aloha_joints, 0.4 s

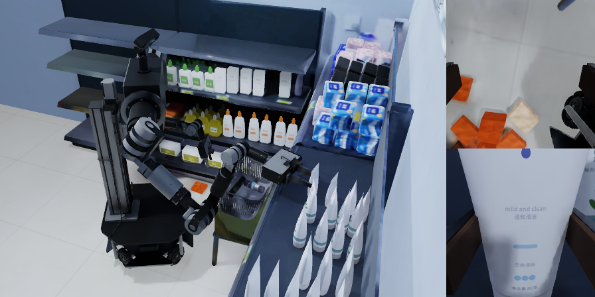R joints 144 -61 -75 -101 -11 73 8, 693 -794 79, 74 -68 -3, -68 -74 -2, 47. L joints -69 -96 126 -110 20 83 -16, 386 289 -614, 21 -6 -98, -26 -96 0, 74. Torso joints 494. Base. Head -27 39. Camera 296 -1869 966, 7 82 -56, 100 -8 0
[-1.207, -1.677, 2.199, -1.915, 0.357, 1.453, -0.278, 1.00, 2.508, -1.070, -1.303, -1.768, -0.188, 1.272, 0.148, 0.63, 0.494, 0.000, 0.000, 0.000, -0.469, 0.678]

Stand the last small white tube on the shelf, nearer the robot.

[-1.207, -1.677, 2.199, -1.915, 0.357, 1.453, -0.278, 1.00, 2.489, -1.045, -1.282, -1.745, -0.129, 1.235, 0.140, 0.53, 0.494, 0.000, 0.000, 0.000, -0.469, 0.677]
